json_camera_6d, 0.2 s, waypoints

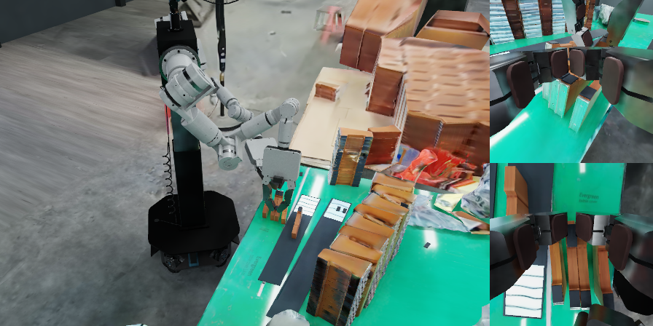R 135 207 1894, -9 94 33, -95 -18 27, 16. L 156 110 1974, 31 77 -55, -93 13 -34, 13. Base. Camera 1313, 0 -83 -56
{"right": {"position": [0.135, 0.207, 1.894], "rotation": [-0.309, 0.285, -0.908, -0.947, -0.181, 0.265], "gripper": 0.016}, "left": {"position": [0.156, 0.110, 1.974], "rotation": [0.188, -0.622, -0.760, -0.931, 0.134, -0.340], "gripper": 0.013}, "base": [0.000, 0.000, 0.000]}

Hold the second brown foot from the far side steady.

{"right": {"position": [0.135, 0.207, 1.894], "rotation": [-0.309, 0.283, -0.908, -0.947, -0.181, 0.266], "gripper": 0.016}, "left": {"position": [0.156, 0.110, 1.974], "rotation": [0.188, -0.622, -0.760, -0.931, 0.134, -0.340], "gripper": 0.012}, "base": [0.000, 0.000, 0.000]}
